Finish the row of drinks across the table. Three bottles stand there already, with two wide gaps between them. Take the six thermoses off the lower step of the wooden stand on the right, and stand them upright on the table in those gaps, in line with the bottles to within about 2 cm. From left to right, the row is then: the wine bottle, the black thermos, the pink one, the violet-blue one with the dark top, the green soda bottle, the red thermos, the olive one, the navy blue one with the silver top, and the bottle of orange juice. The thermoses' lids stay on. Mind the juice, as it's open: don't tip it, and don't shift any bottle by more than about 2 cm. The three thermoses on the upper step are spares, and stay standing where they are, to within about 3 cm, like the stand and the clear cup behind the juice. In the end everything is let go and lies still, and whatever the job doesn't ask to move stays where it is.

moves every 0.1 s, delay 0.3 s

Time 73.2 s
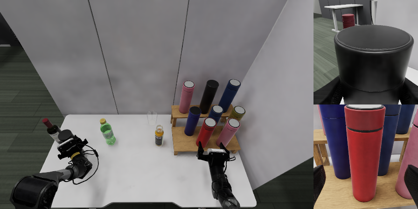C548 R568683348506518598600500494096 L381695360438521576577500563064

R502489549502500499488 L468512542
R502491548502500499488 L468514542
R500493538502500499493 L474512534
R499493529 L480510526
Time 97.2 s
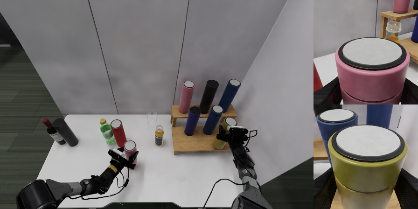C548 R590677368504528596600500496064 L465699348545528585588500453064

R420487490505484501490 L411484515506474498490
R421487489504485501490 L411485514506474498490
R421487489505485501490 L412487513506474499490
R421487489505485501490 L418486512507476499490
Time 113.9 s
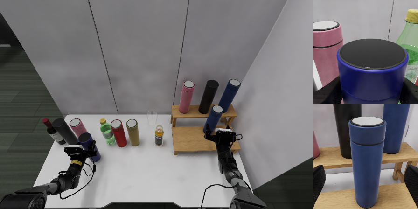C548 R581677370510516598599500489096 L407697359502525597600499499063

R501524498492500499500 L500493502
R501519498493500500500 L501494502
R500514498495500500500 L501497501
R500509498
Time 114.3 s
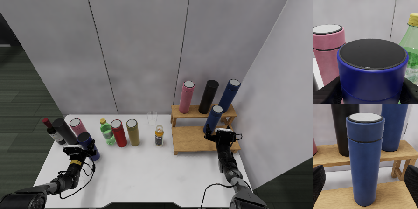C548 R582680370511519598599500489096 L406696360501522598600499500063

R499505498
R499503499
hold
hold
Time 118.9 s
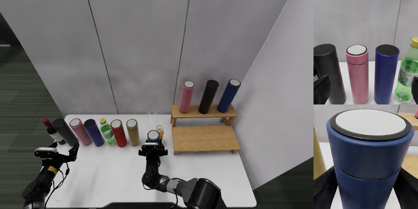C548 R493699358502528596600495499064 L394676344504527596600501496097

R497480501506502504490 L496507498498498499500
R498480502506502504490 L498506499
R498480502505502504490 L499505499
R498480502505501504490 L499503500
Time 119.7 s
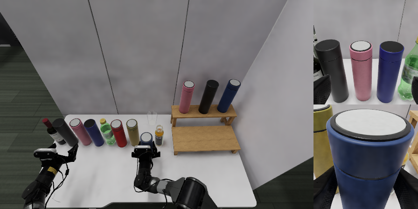C548 R488698358502524597600497499064 L392678344501529596600501499097

hold
hold
hold
hold
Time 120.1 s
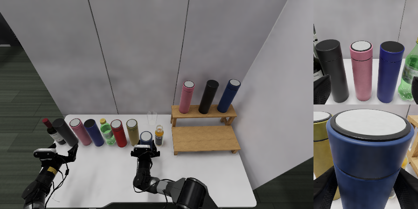C548 R487696358502522597600498499064 L392678344501529596600501499097

R499503511499499499490
R498506522499499498490
R497509536499499497490
R498513545498499496490
R498514545498499497490
R498513541498498498490
R497510532
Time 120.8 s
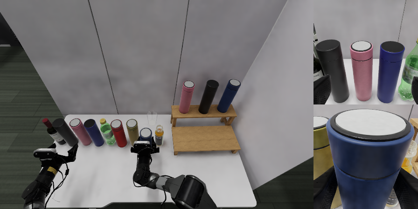C548 R487696367502522598600498498064 L392678344501529596600501499097

R497509524
R497510514
R498512508
R498513504
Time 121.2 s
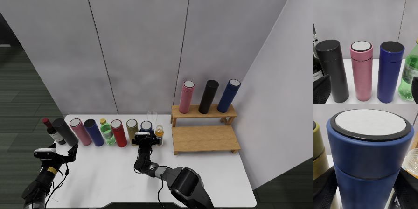C548 R487699378502523597600497499064 L392678344501529596600501499097

R498514503
R499510503498500500514
R500507503498500500510
R500505502499500500505
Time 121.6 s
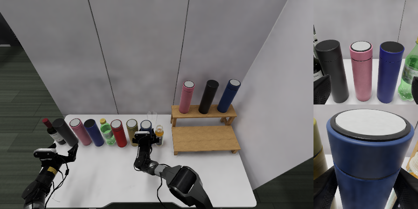C548 R486701379501523597600495500064 L392678344501529596600501499097

R501509501
R502512493497499499500
R502513484496499499500
R503513473496499499500
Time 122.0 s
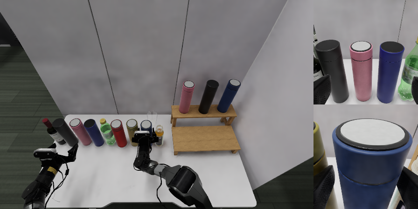C548 R486699380502521598600496499074 L392678344501529596600501499097

R502514464496499499500
R501512460496500499505
R502509460495500499505
R503502457495501499516
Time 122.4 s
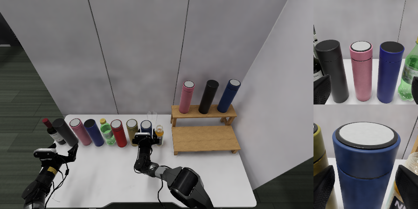C548 R486697374501519598600496500073 L392678344501529596600501499097

R504498454495501499513
R504499459495501498512
R504503466495500497507
R504510480495500496500
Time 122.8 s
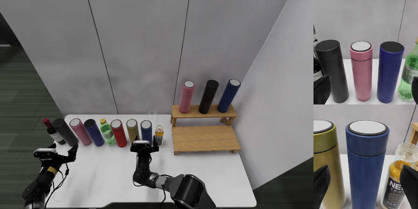C548 R486692360501519598600498500090 L392678344501529596600501499097

R504515490495500496500
R503517496495500496500
R503518497495500497500
R503518497495500497500
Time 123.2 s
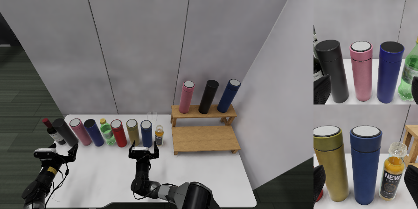C548 R486688352501519598600499499096 L392678344501529596600501499097

R501515498496499498500
R499511499497499498500
R498508499
R498506500
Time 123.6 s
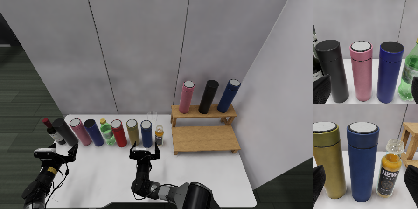C548 R487690352503521598600497498096 L392678344501529596600501499097

R499504500
R499502500
hold
hold
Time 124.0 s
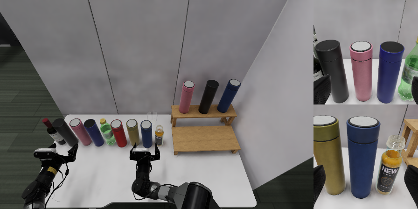C548 R487692352502523597600496499096 L392678344501529596600501499097

hold
hold
hold
hold
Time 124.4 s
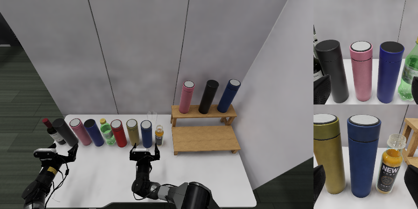C548 R487692352502523597600496499096 L392678344501529596600501499097

hold
hold
hold
hold
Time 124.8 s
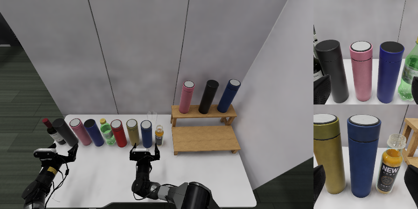C548 R487692352502523597600496499096 L392678344501529596600501499097

hold
hold
hold
hold
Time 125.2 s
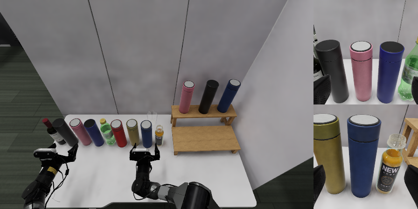C548 R487692352502523597600496499096 L392678344501529596600501499097

done
